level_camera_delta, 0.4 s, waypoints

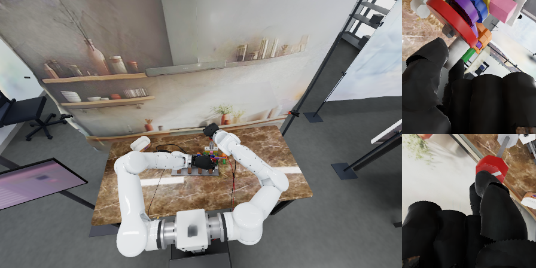R 39 825 633, -30 94 15, 22 22 -95, 0, tips 23 -139 197, 22 -143 178, -24 -127 100, -12 -128 91, 9 -120 81. L 46 988 525, 48 84 25, 87 -49 -2, 15, tips -17 131 201, -10 148 189, -28 125 101, -16 123 93, 2 118 87. Camera 1262, -2 79 62, 100 2 0

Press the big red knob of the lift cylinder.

R501529501500500500500t500500500i500500500 L501525501500500500485t500500500m500500500
